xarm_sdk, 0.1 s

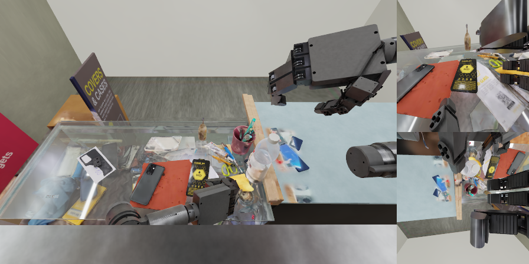R 385 -253 361, 20 -16 -97, -63 -78 0, 61, tips -59 -57 143, -75 -126 141, -52 -147 140, -6 -90 64. L 270 -23 52, 53 45 -72, 62 -79 -3, 119, tips -61 50 146, -89 183 128, -68 210 123, -11 105 32. Base. Head 0 50. Camera 58 -1 632, 64 0 -77, 0 -100 0
right.set_servo_cartesian([385.4, -253.3, 360.6, -180.0, -15.2, -38.9])
right.set_gripper_position(420)
right.move_thumb(-58.8, -56.6, 142.6)
right.move_index(-74.9, -126.0, 141.3)
right.move_middle(-52.1, -146.7, 140.2)
right.move_ring(-5.5, -89.9, 63.9)
left.set_servo_cartesian([270.1, -23.1, 51.6, -177.3, -44.2, 36.3])
left.set_gripper_position(787)
left.move_thumb(-60.6, 50.2, 145.7)
left.move_index(-89.4, 183.3, 128.4)
left.move_middle(-68.2, 210.2, 123.3)
left.move_ring(-11.2, 104.8, 32.0)
base.move(0.0, 0.0, 0.0)
head.move(0.0, 49.9)

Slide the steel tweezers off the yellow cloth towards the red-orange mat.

right.set_servo_cartesian([385.3, -253.4, 360.6, -180.0, -15.2, -38.9])
right.set_gripper_position(431)
right.move_thumb(-58.7, -56.9, 142.4)
left.set_servo_cartesian([265.1, -24.4, 47.6, -178.6, -47.0, 40.4])
left.set_gripper_position(808)
left.move_thumb(-60.5, 50.9, 145.5)
left.move_ring(-11.1, 104.8, 32.2)
